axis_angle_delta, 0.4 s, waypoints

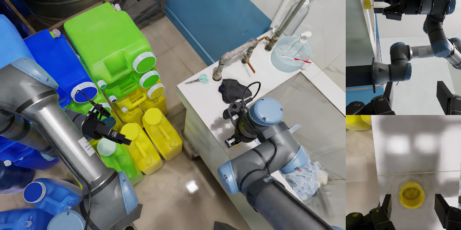R 400 -157 42, 0 0 -100, 67 -74 0, 55. L 305 250 96, -17 -97 17, 2 17 98, 55. Camera 154 27 877, 34 9 -94, 20 -98 -2

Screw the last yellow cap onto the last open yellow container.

right position: 0.1 0.2 -1.9; rotation: -0.63 0.78 -0.06 0.1; gripper: 1.5
left position: 0.0 0.0 0.0; gripper: 5.5
